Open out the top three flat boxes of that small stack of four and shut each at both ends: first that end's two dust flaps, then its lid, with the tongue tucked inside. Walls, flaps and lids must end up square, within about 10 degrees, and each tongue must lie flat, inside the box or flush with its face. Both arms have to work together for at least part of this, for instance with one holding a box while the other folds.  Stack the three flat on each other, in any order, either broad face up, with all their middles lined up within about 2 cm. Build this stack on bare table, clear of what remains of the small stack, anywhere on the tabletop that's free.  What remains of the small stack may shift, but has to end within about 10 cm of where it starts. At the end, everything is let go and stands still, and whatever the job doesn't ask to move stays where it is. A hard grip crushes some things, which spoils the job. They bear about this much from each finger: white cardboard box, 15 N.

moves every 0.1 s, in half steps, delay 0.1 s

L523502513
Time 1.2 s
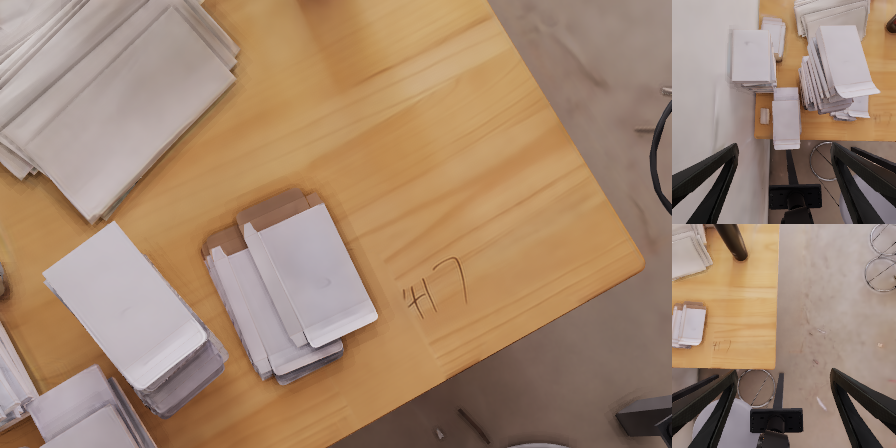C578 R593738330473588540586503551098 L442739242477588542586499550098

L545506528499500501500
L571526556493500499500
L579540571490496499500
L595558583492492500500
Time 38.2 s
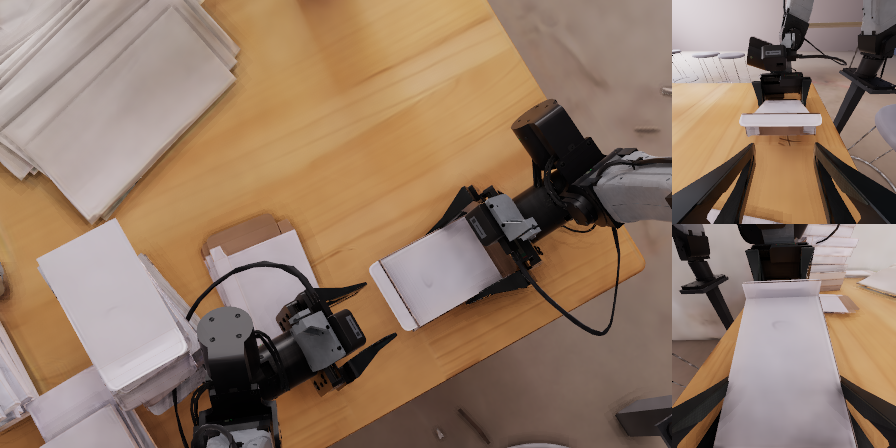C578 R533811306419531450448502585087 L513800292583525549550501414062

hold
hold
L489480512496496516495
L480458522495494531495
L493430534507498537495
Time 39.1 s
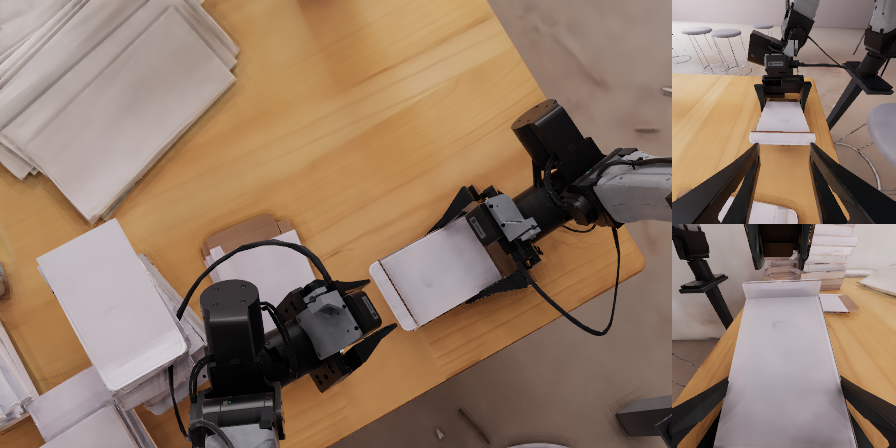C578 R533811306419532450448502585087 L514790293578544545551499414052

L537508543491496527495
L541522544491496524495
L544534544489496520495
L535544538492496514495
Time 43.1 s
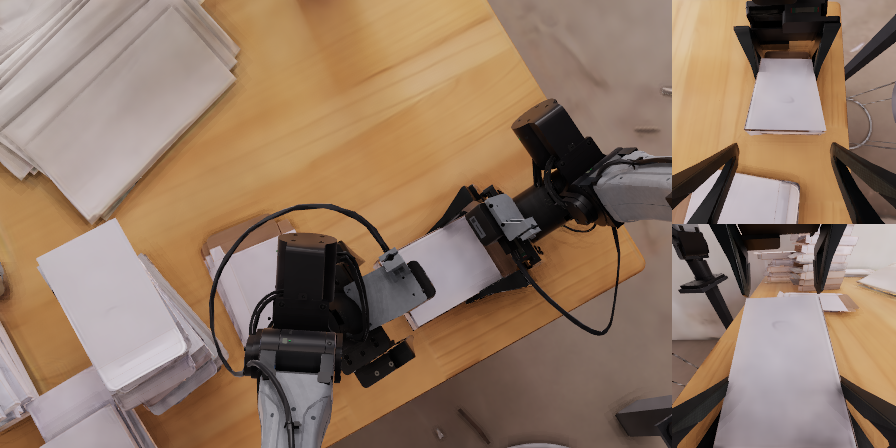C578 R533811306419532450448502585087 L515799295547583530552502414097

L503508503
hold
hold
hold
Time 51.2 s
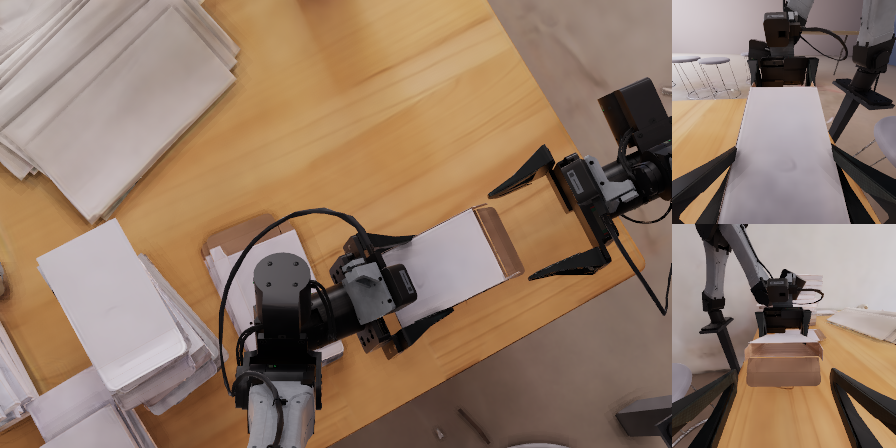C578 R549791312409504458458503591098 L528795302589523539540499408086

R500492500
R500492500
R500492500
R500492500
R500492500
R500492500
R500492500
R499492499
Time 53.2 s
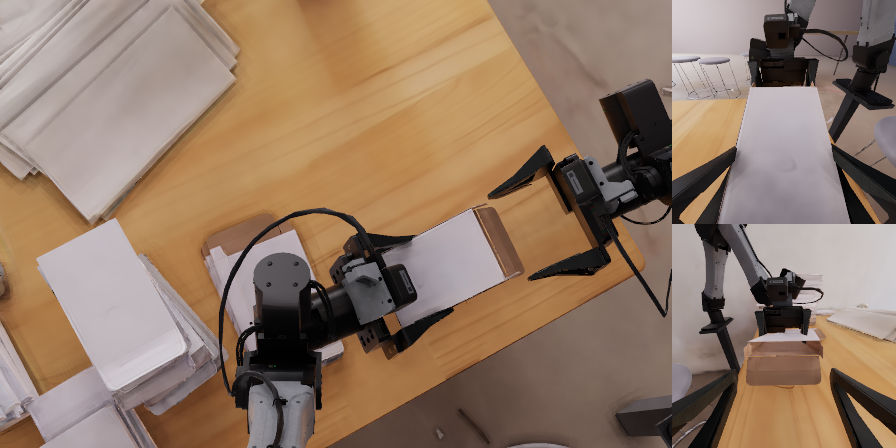C578 R549792312409504458459503591098 L528795302589523539540499408086

R501490499
R501492499
R501494499
R500494497
R512500508508508497500
R525504520518520489500
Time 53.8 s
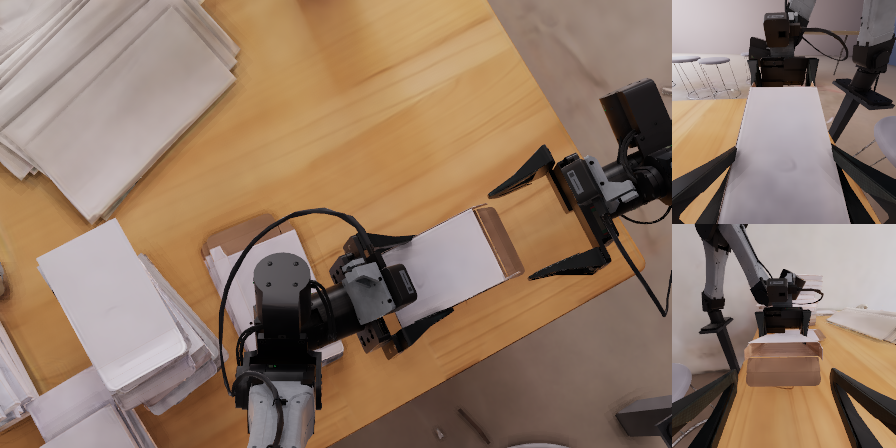C578 R549791312409503459459502591098 L528795302589523539540499408086

R529514522522518474495
R529532519513516454495
R516560515528498444495
R509580517549482436495
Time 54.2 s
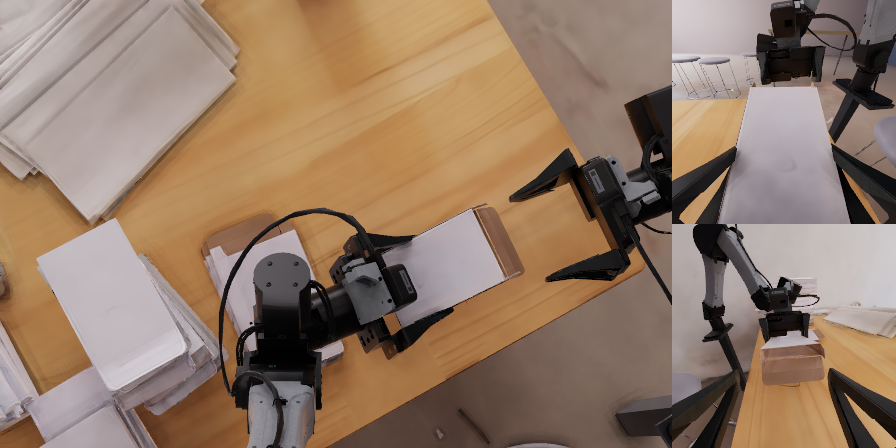C578 R553786311407505463464512592092 L528795302589523539540499408086

R502592507556482437495
R501604496552486439495
R498600487538492439495
R498588487523498440495
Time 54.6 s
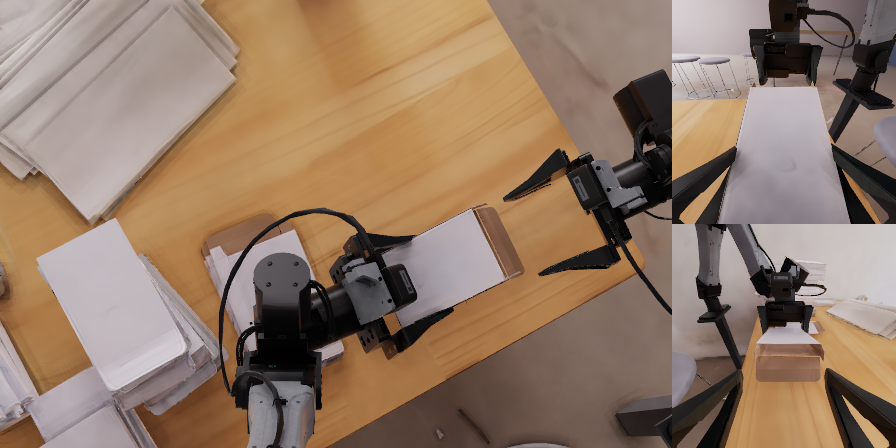C578 R551789310411521459458497591085 L528795302589523539540499408086

R496568507519504444495
R494550524521508448495
R508538535522510453495
R518532542524512457495
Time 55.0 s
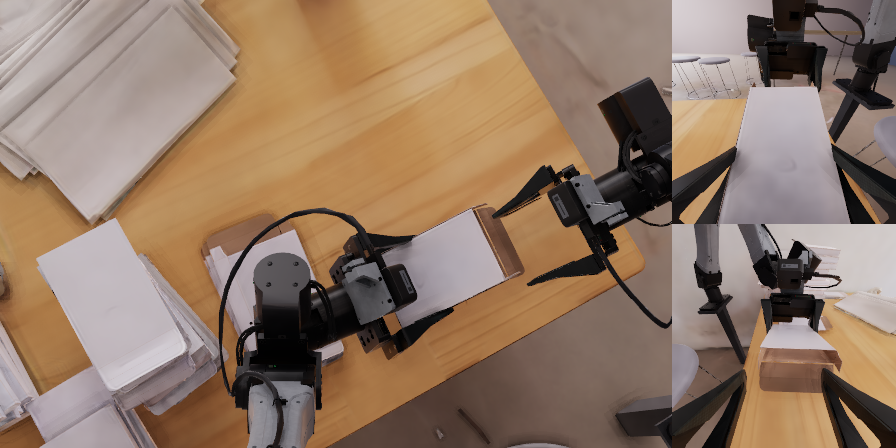C578 R549789308413527458456499590079 L528795302589523539540499408086

R521526542524512460495
R520524538524510462495
R510524531523506461495
R502524521520504461495
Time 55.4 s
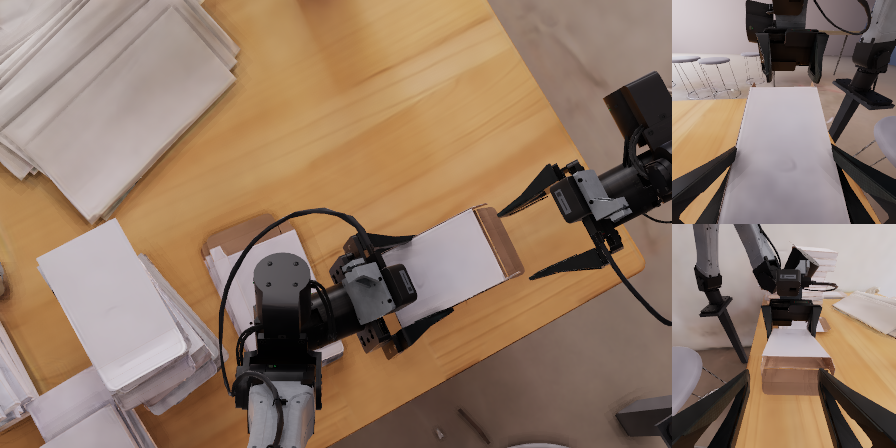C578 R549784308413528459457500590070 L528795302589523539540499408086

R499526521521504462495
R501528520521506462495
R504534525521508462495
R505540527520508461495
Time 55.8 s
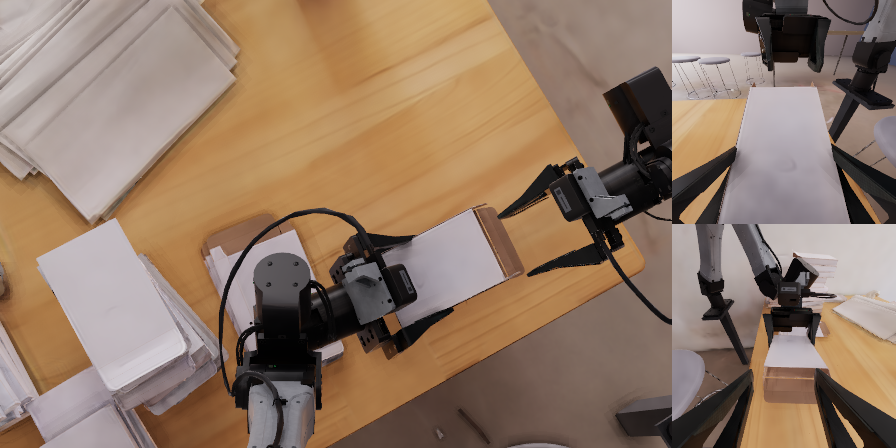C578 R548780307414528458456499590063 L528795302589523539540499408086

R518566528516508457509
R529590527511510456511
R528590529516508457532
R528588526516506457527
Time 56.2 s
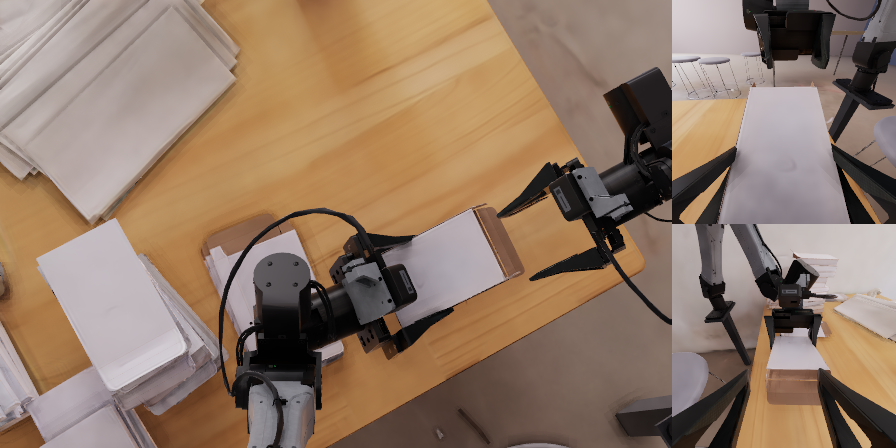C578 R548780307414529458457502590078 L528795302589523539540499408086

R518566528520506461513
R511548532524506465500
R510548534524508465500
R511548532524506465500
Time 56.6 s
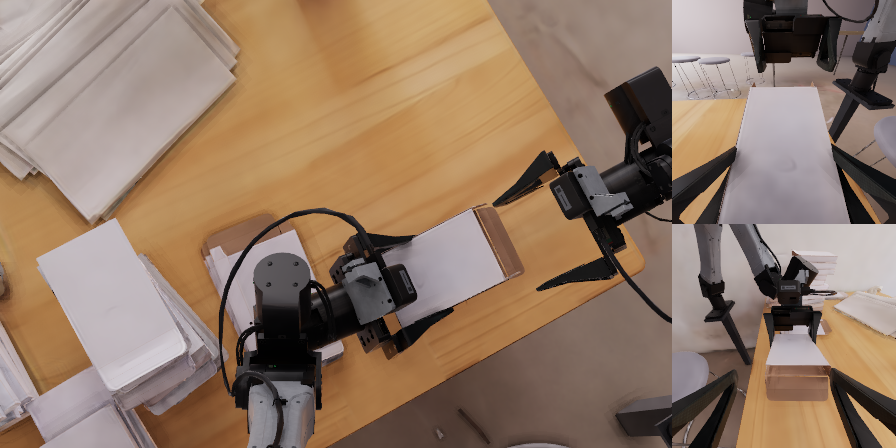C578 R549781307414529458457503590098 L528795302589523539540499408086

R511548532524508465500
R511550532524508465500
R511550532523508464500
R512552531523508464500
R512550531521508465500
R514550526520506467500
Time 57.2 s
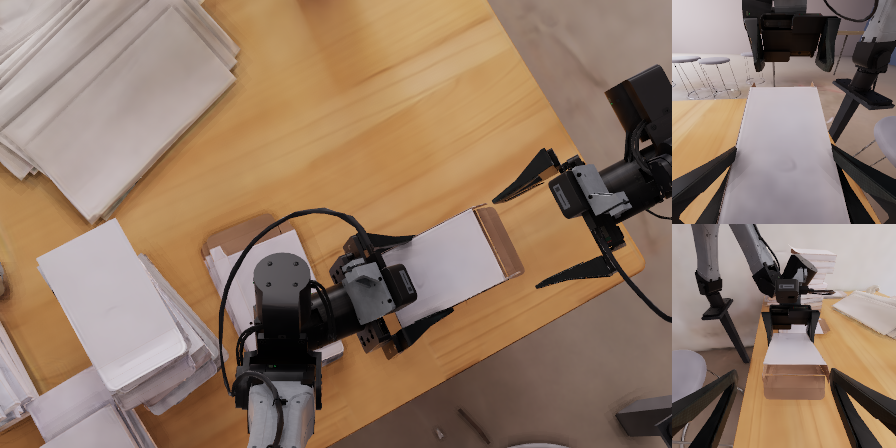C578 R549782309414532459457501590098 L528795302589523539540499408086

R514546524517506470500
R513544518515506473500
R512540514512504476500
R510534510508504480500
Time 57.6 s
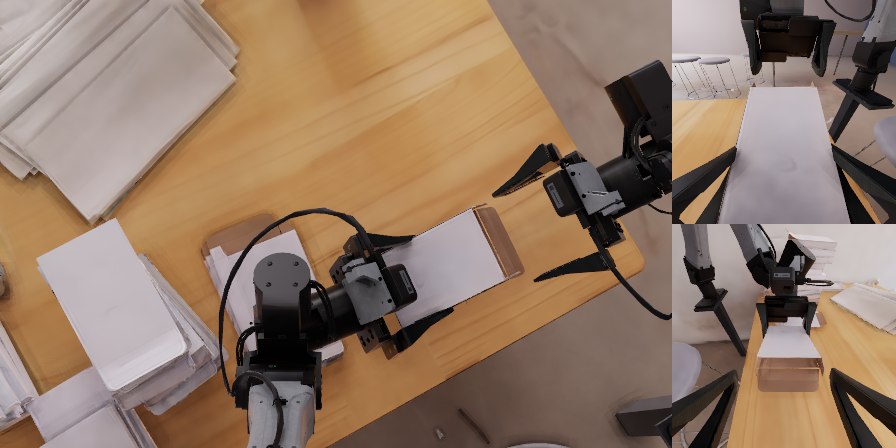C578 R549784311416539462459499591098 L528795302589523539540499408086

R509528508507502484500
R507520507505502489500
R504514504504502493500
R503510503
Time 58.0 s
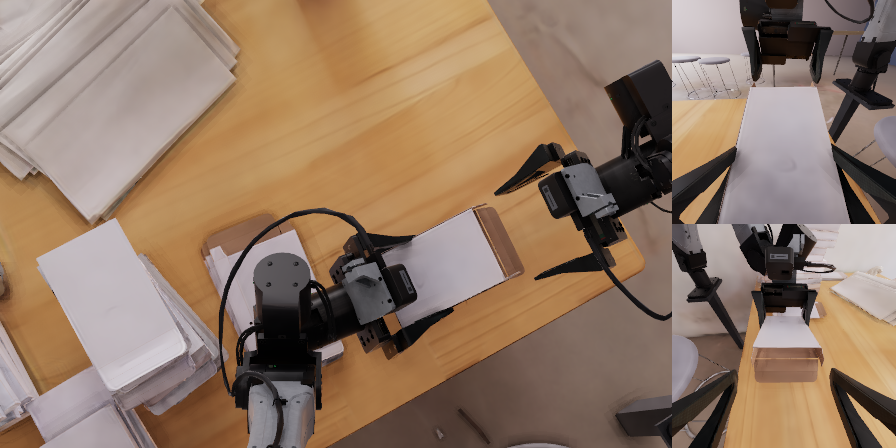C578 R550787312418545464460499591098 L528795302589523539540499408086

R503506500
hold
hold
hold
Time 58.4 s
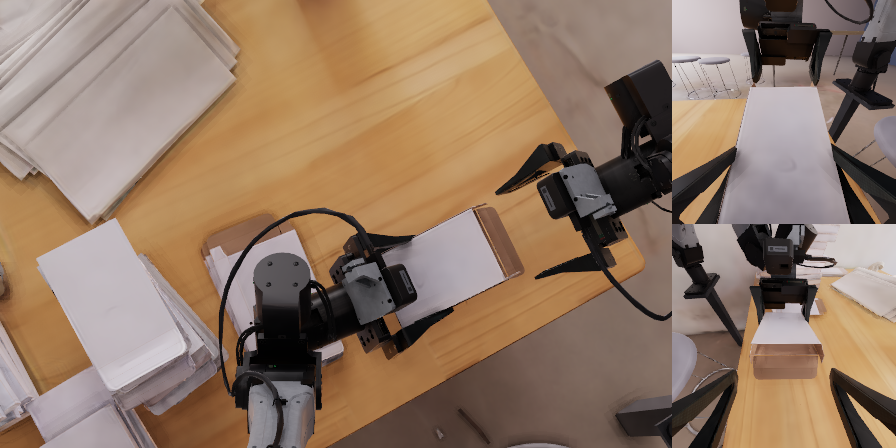C578 R550787312419546465460499592098 L528795302589523539540499408086

R509510511492496509495
R518518525488494516495
R521538522488496524495
R517546508495496534495
R495542485494494533495
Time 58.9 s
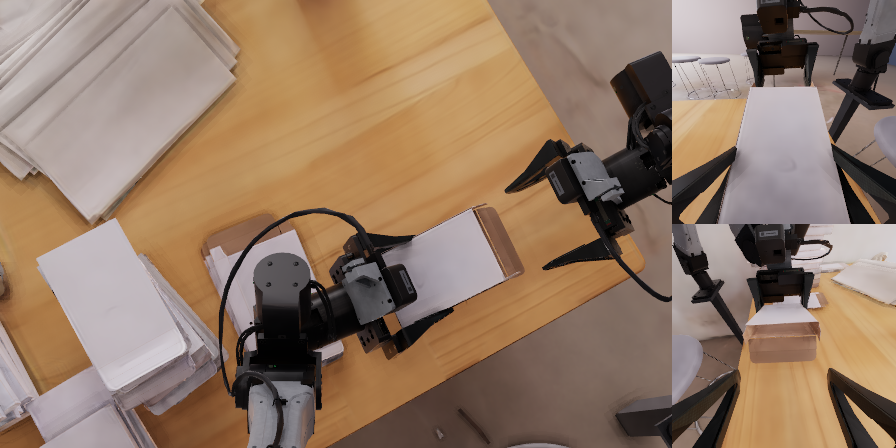C578 R554793315417540461460507591091 L528795302589523539540499408087

R479542467490494529495
R468518467494496521495
R463498463492496514495
R466492463486498506495
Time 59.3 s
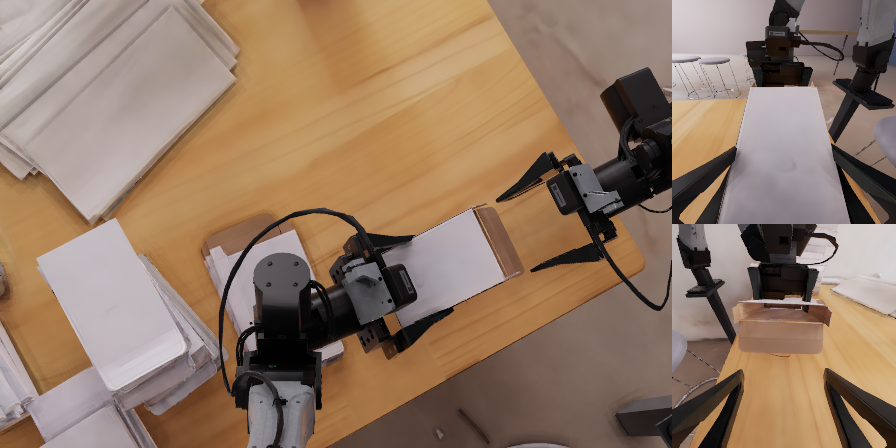C578 R551800314414531460457497590084 L528795302589523539540499408087

R471490464482500502495
R487478488489504498495
R503470511496506493495
R512464517503504491495
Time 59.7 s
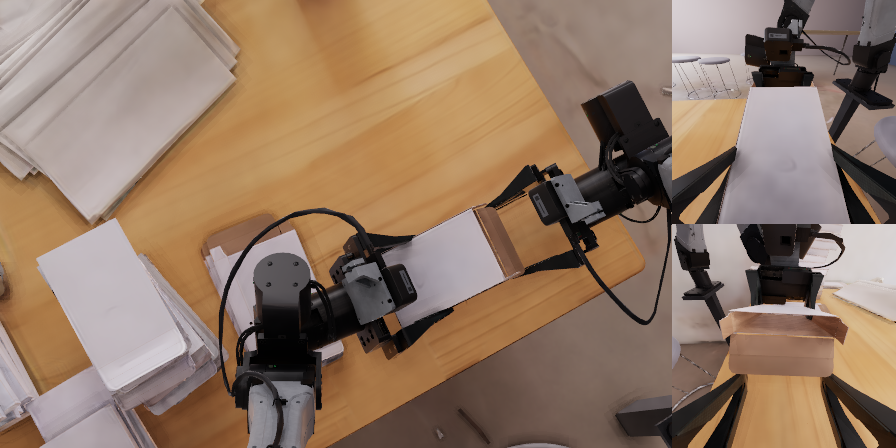C578 R547800311414530459457500590076 L528795301589523539540499408087

R509460520511502491495
R508460518518500492495
R509458517521500492495
R503456508518498489495
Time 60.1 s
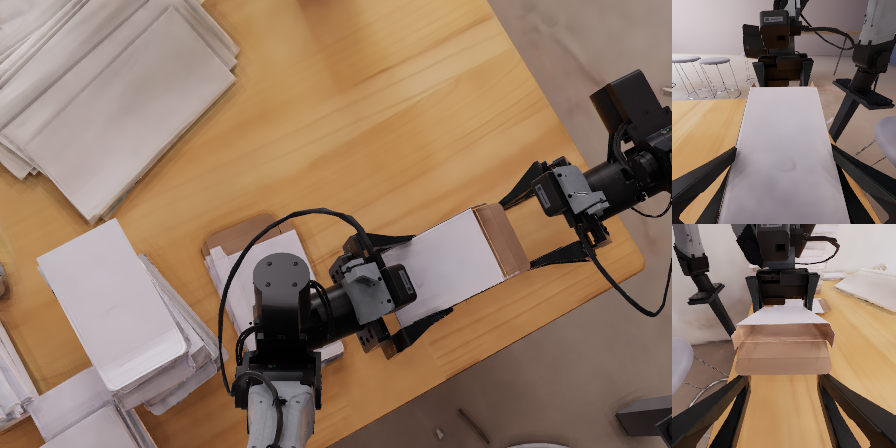C578 R549795312416537460458504591069 L528795302589523539540499408087

R497458500515496487495
R494460500515496487495
R493462502515496490495
R492464500512498493495
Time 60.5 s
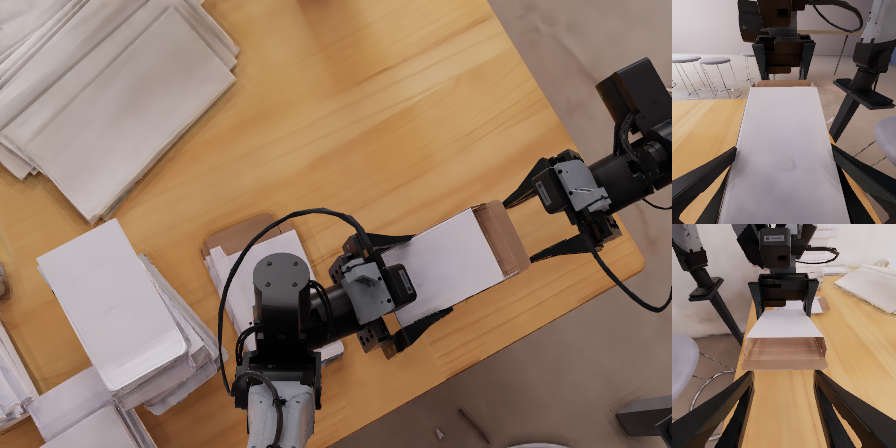C578 R550790312420545461458503591061 L528795302589523539540499409087

R489466500508498497495
R494480500504500498495
R500492503500502500495
R501494501500502500495
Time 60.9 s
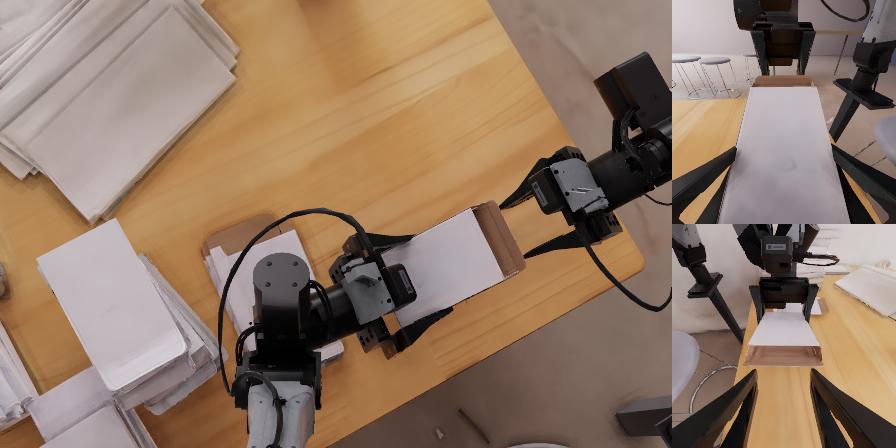C578 R549788312421547462457501590055 L528795302589523539540499409087

R501494501
R500494500
R500494500
R500494500
R500494500
R499494499
R500494500
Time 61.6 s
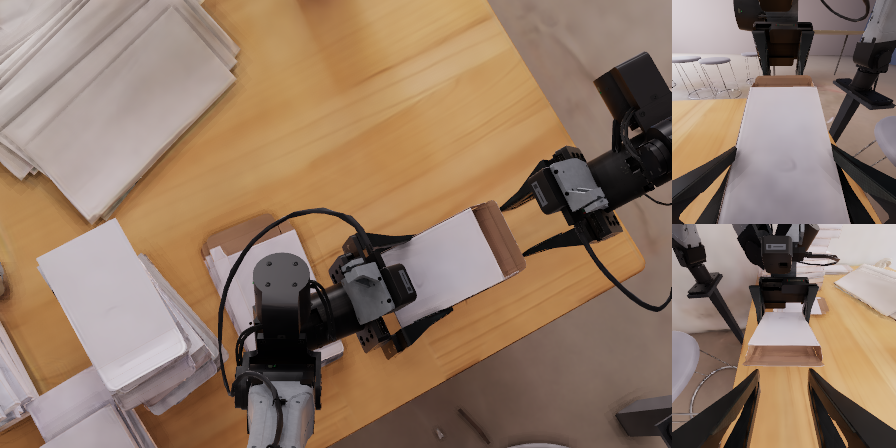C578 R549787312421547462457501590051 L528795302589523539540499409087

R500494500
R500496500
hold
hold
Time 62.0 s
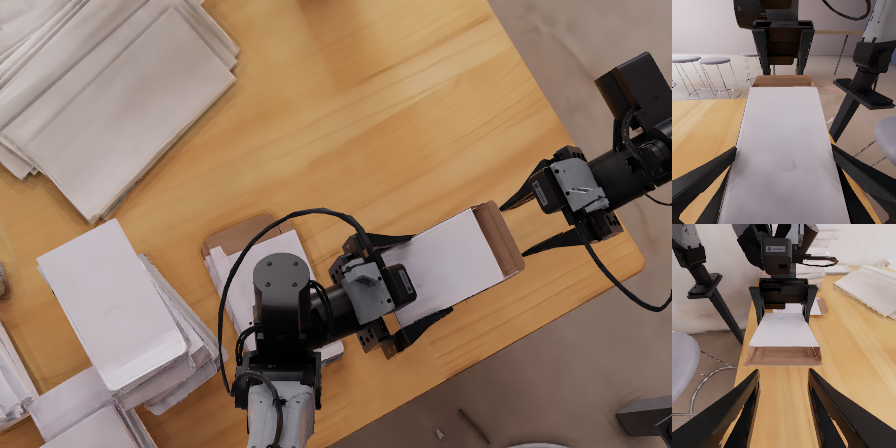C578 R549787312420547462458501591051 L528795302589523539540499409087

hold
hold
R503496506506500500523
R507492510508500500523
R502490504510498495536
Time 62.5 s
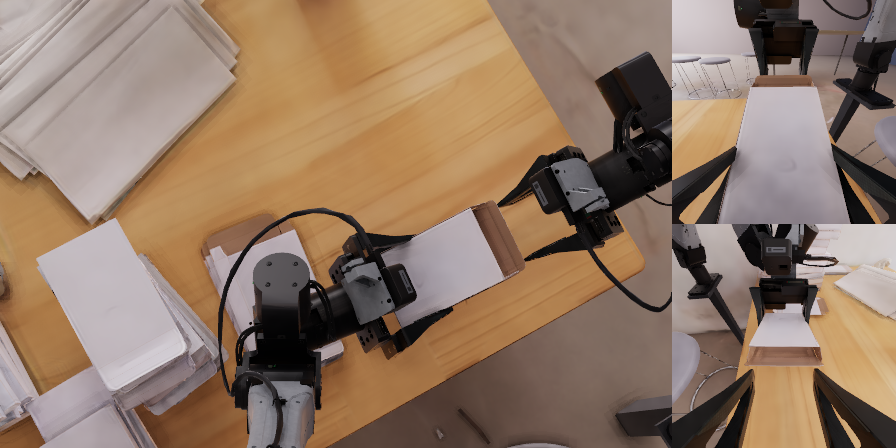C578 R550787312421548462458502591073 L528795302589523539540499409087

R494490497508498491525
R493492499509498487512
R496494499506500481500
R497496503507500484500
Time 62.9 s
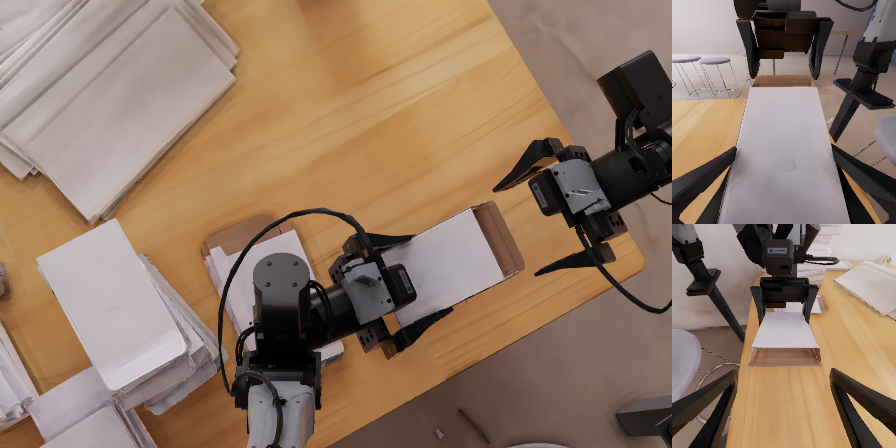C578 R550785312423552463458501591098 L528795302589523539540499409087

R497500503505500491500
R497502503504500496500
R496502502
R496502502
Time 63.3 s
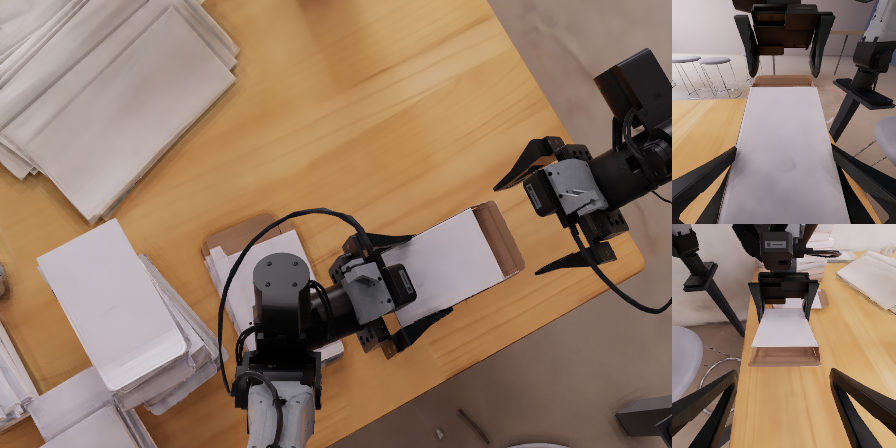C578 R550785312425556465458502591098 L528795302589523539540499409087

R494500500
R496500502
hold
hold
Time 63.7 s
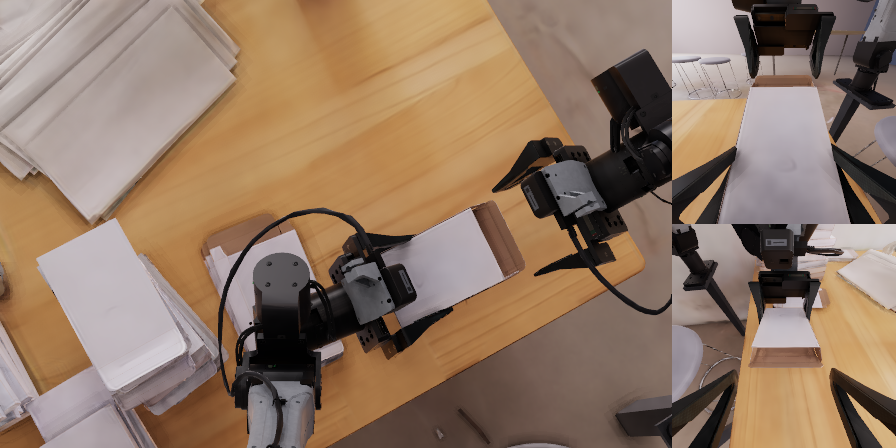C578 R550785312426557465458502591098 L528795302589523539540499409087

hold
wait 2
R497512492499500499500
R494522483497500497500
R492524482
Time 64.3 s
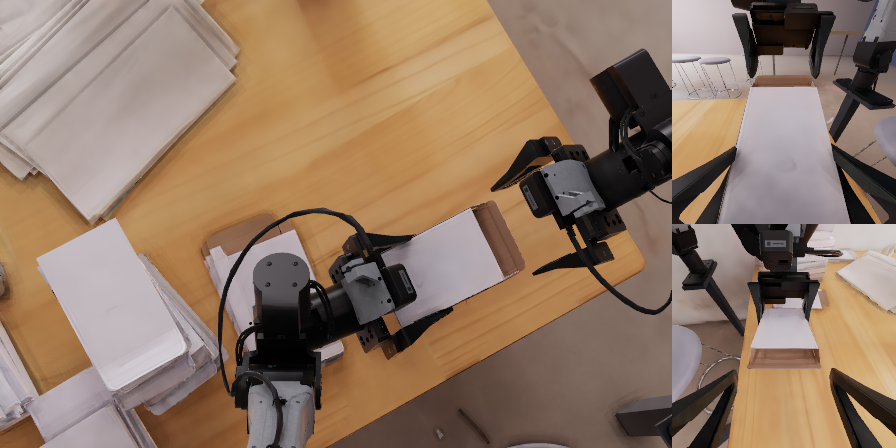C578 R548785313425557465457499590098 L528795302589523539540499409087

R496526477493502493500
R500514489493502496500
R501502496496502499500
R504502498
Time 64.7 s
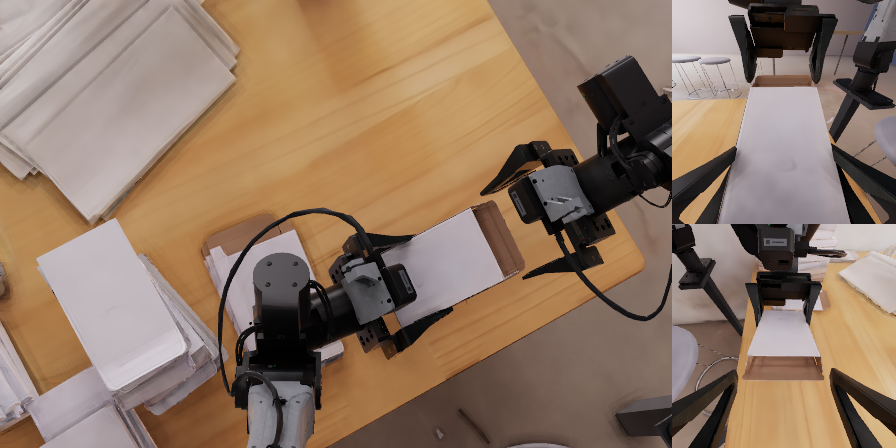C578 R547786311426557465457500590098 L528795302589523539540499409087

R504502498
R504502498497502500495
R504502498497502500495
R504502498497502500495
R504502498497500500495
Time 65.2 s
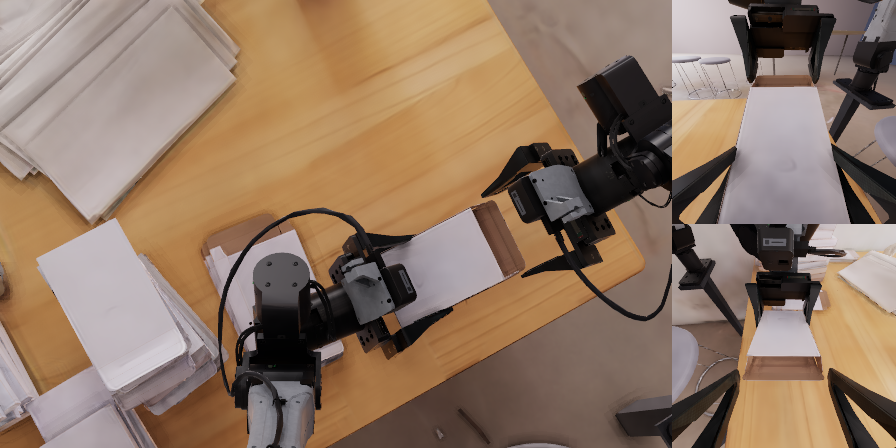C578 R547786311426557465458501591092 L528795302589523539540499409087

R503502497497500500495
R501502499500500500495
hold
R503502497
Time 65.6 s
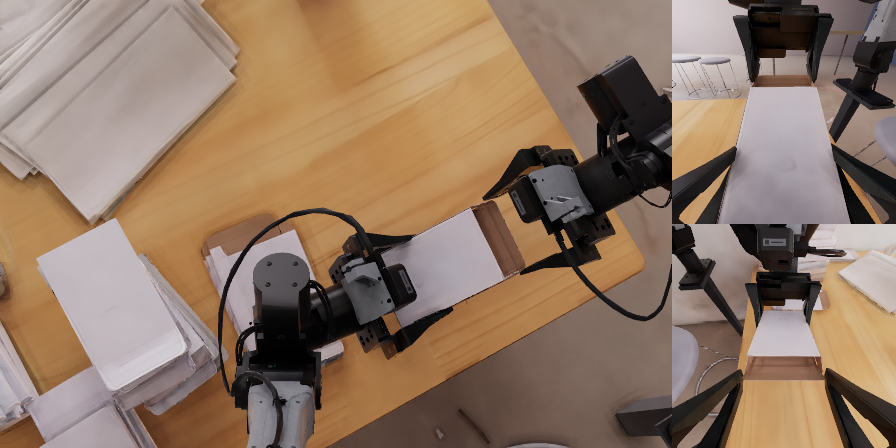C578 R547786311426557465458501591086 L528795302589523539540499409087

R503502497
R501502496
R501502496
R503502497499500499495
R503502497499500499495
R501502499500500500495
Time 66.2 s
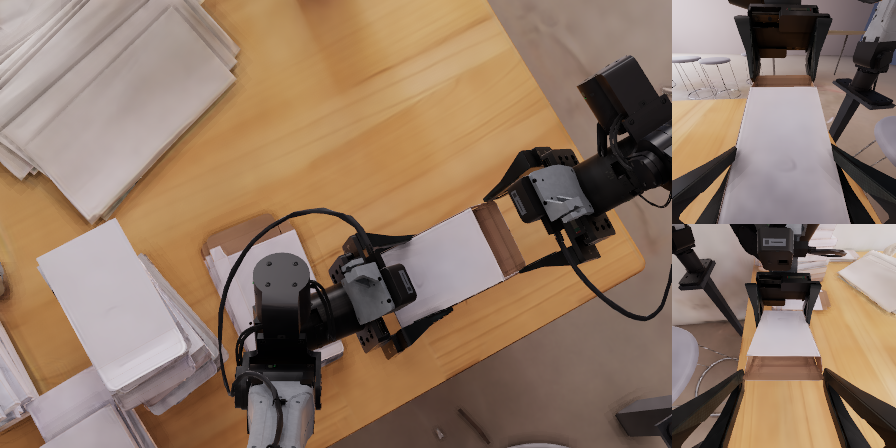C578 R547786311426557465458501591083 L528795302589523539540499409087

R501502499500500500495
hold
R503502497
R501502499500500500507
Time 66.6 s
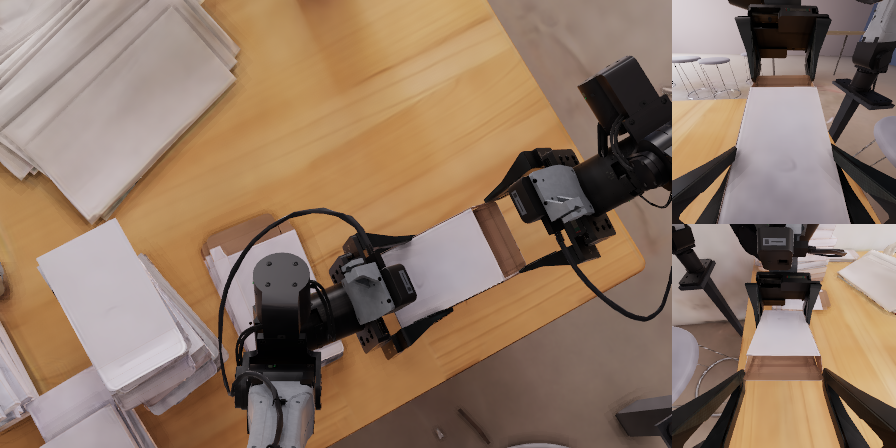C578 R547786311426557465458501591082 L528795302589523539540499408087

hold
hold
hold
hold
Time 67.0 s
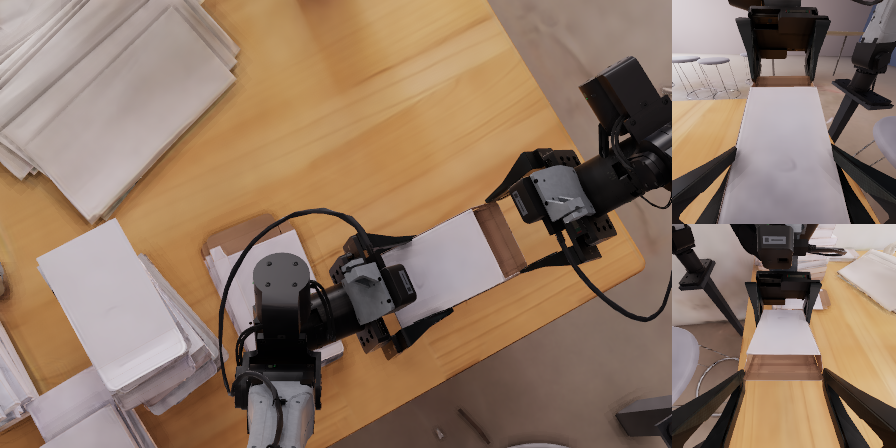C578 R547786311426557465458501591082 L528795301589523539540498408087

R513518501496500499500
R523536502491502495500
R520540502496500496500
R513538507498500496500 L497500503
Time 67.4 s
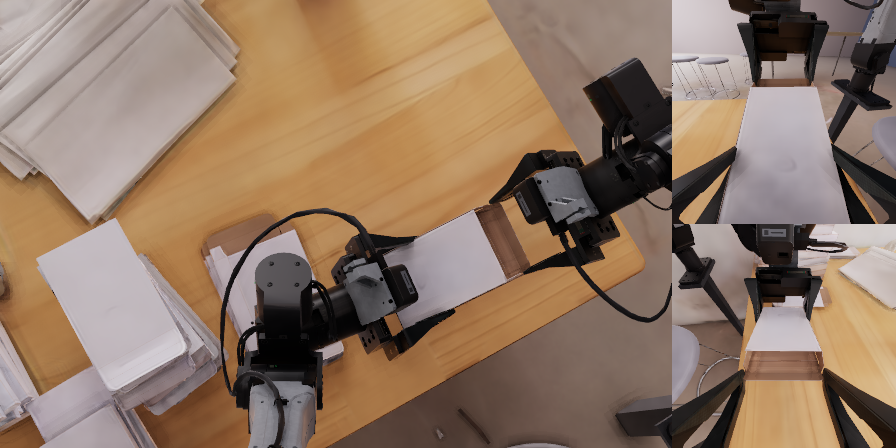C578 R549788311426558465459502591082 L529795301590523538539497408087

R503534500497498494500 L493500504
R497534492497496492500 L493500504
R497536492497498489500 L493500504
R498536493497500489500 L493500502
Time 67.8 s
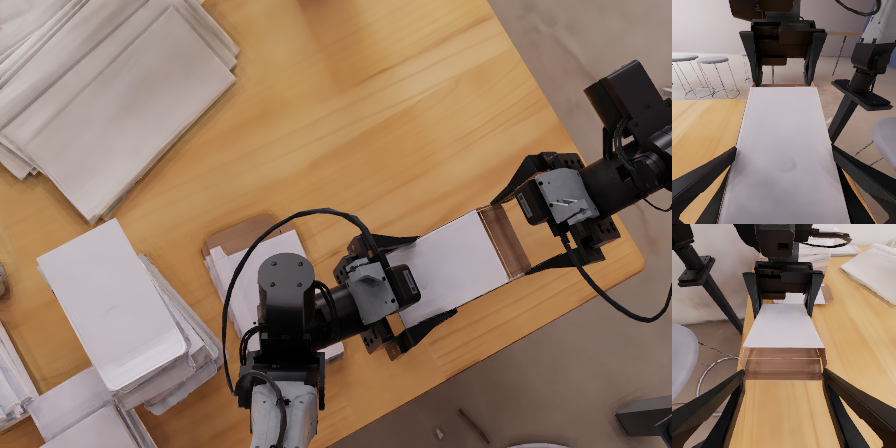C578 R549789311426557465458502591082 L529795301589523538540498408087

R498538493497500486500 L494500503
R498538490495500485500
R501538490495500485500
R500540489495500485500
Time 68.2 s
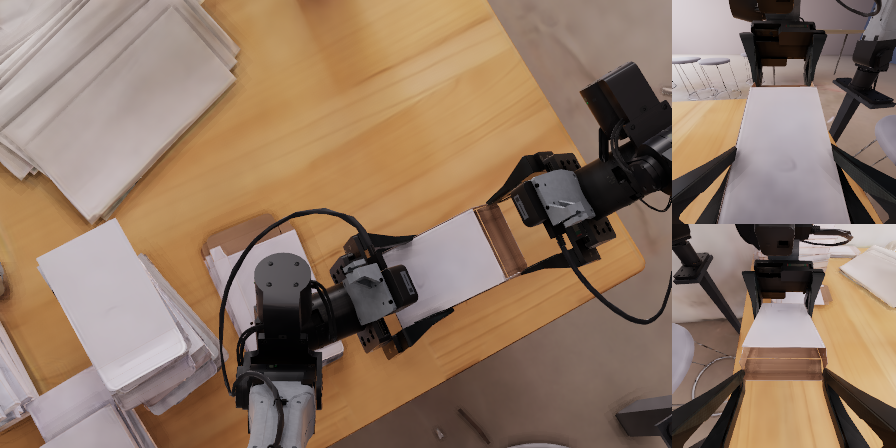C578 R548790312426558466458500591082 L528796302589523539540500408087

R498524496498500487500
R497508500501500490500
R496508502501500493500
R496508502501500493500
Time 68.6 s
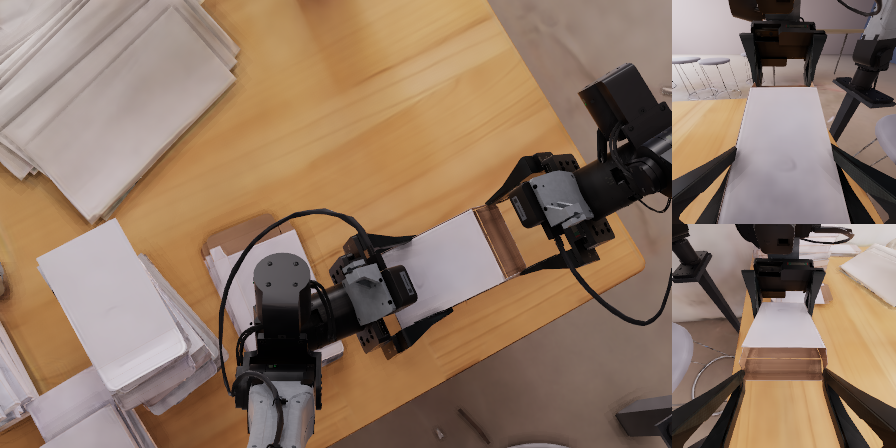C578 R548790311426558466458500591082 L528796302589523539540500408086

R496508502501500493500
R496508502501500493500
R496508502501500493500
R496508502501500493500
R496508502501500493500
R497506503501500493500
R497506503
R499506501 L503498500
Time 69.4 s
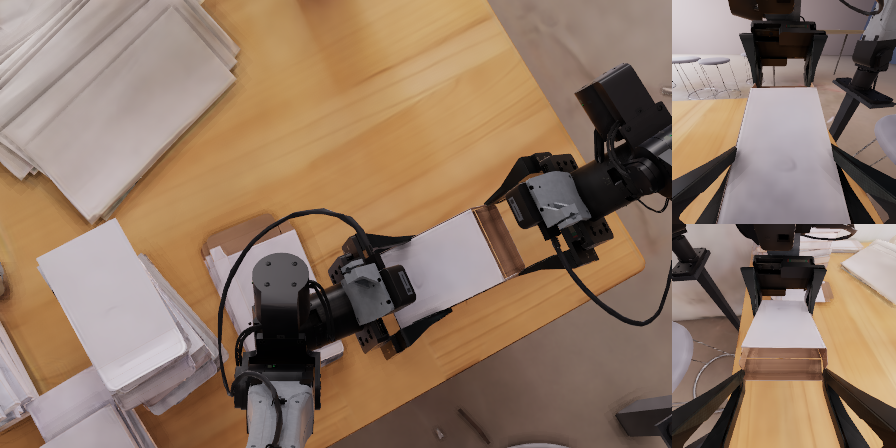C578 R547791311428560466458500591082 L528796302589523539540499408086

R499506501 L503498500
R499504501
hold
hold
hold
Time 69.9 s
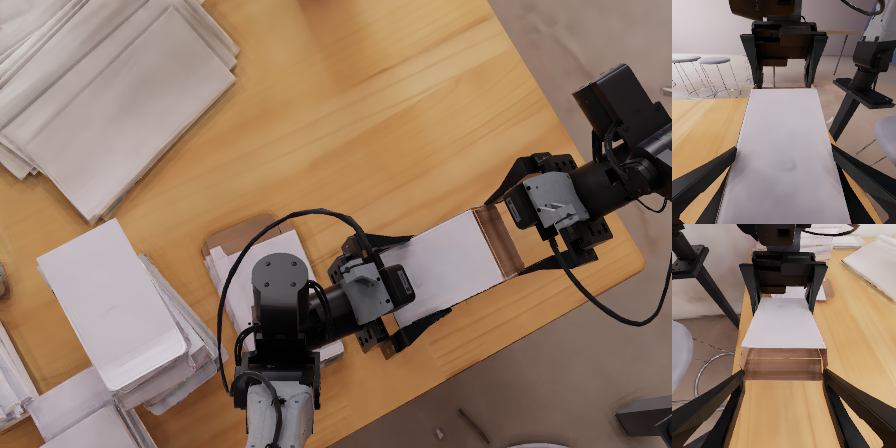C578 R547791312428561466458501591082 L528796302589523539540498409086

hold
hold
hold
R500498500500500503517
R500498500500500503517
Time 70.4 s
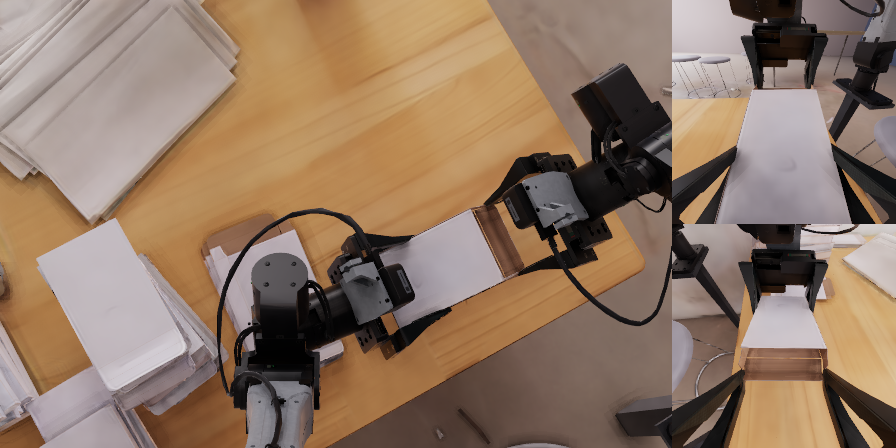C578 R548792312429562467458501591085 L528796302589523539541498409086

R500496497497500503510
R501494501 L503498497
R501494501 L503498497
R501494501 L503498497
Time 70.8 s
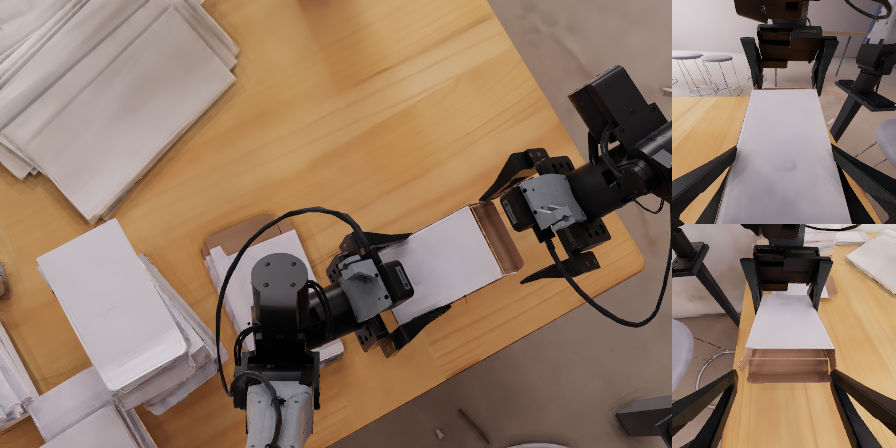C578 R547792311430562466457501590098 L527796302588523540542497409086

R510474512500502508500 L503498497
R519456521503502514500 L503498497
R522448526507500512500 L503498497
R519446526512498514500
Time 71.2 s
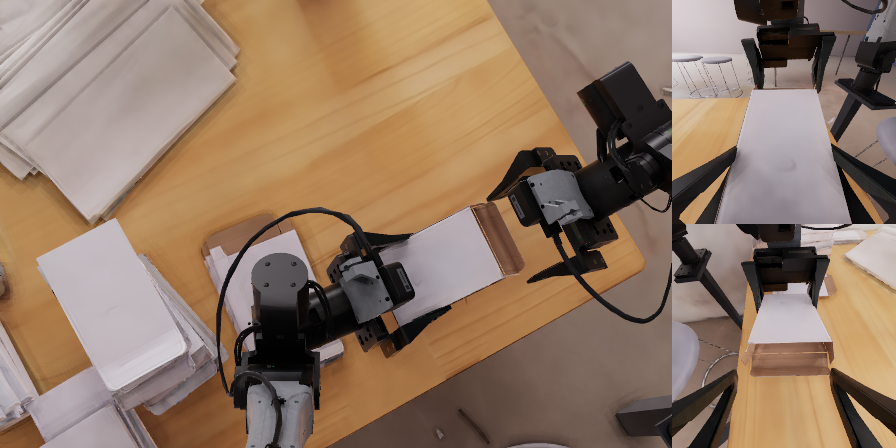C578 R551791312429561465460506591098 L527796302589523540541499409086

R509446522515496516500 L501500496
R505448515513496521500 L503504494498502496500
R501460501508496521500 L503502494
R503470491501496520500 L503504494498500493500
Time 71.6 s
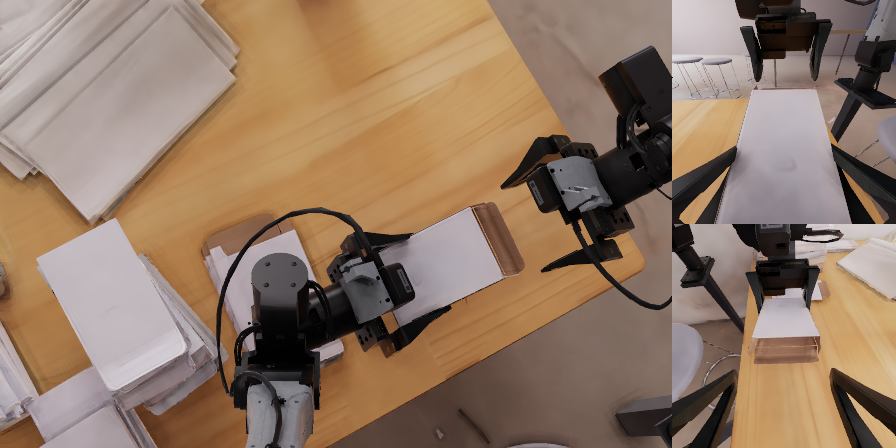C578 R552787314426558465460504591098 L528795302589523540541500409086

R492476485498496520500 L501508493497500492500
R484480479496494519500 L498514490493500490500
R482492481496496516500 L500524486488500492500
R483500489496498513500 L501528487487500493500
